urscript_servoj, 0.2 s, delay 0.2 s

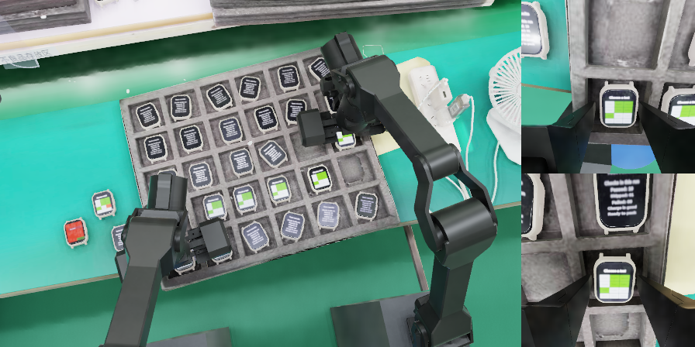R joints 11 118 90 -62 0 10, 381 -158 40, 0 0 -100, 2 -100 0, 45. L joints -13 81 45 -55 1 -23, 206 180 39, 0 -1 -100, 16 -99 1, 45. Camera 80 58 1012, 25 -4 -97, -17 -98 0
servoj([0.1859, 2.0658, 1.5688, -1.0757, -0.0011, 0.1679]) # right
rq_move(122) # right
servoj([-0.2347, 1.4127, 0.7928, -0.9519, 0.0091, -0.3961]) # left
rq_move(121) # left

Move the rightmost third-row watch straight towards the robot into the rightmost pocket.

servoj([0.1861, 2.0671, 1.5667, -1.0728, -0.0015, 0.1657]) # right
rq_move(167) # right
servoj([-0.2368, 1.4140, 0.7901, -0.9462, 0.0071, -0.3961]) # left
rq_move(166) # left
